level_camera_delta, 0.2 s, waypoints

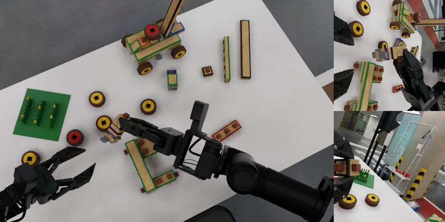R -117 851 249, -87 21 45, 37 88 30, 31. L -215 886 152, 67 49 55, 64 0 -77, 46. Camera 1004, 0 95 31, 100 0 0

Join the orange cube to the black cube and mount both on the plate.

R491493488506493496469 L455506484490520533501
